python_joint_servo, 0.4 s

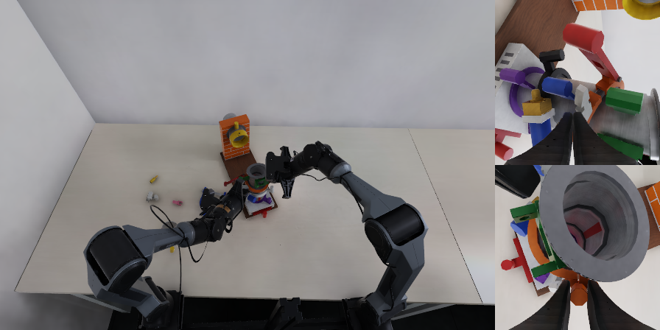R joints 20 106 -83 24 50 -78, 365 -29 158, 21 45 -87, 97 1 24, 13. L joints -48 89 -32 -39 -25 -62, 318 67 143, 77 -39 -50, 45 -23 86, 0. Camera -117 41 929, 57 2 -82, 3 -100 0
right.servo_j([0.355, 1.846, -1.455, 0.412, 0.878, -1.368])
right.gripper.move(0.013)
left.servo_j([-0.841, 1.550, -0.562, -0.678, -0.443, -1.084])
left.gripper.move(0.000)

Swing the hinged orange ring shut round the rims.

right.gripper.move(0.000)
left.servo_j([-0.796, 1.542, -0.588, -0.641, -0.410, -1.094])
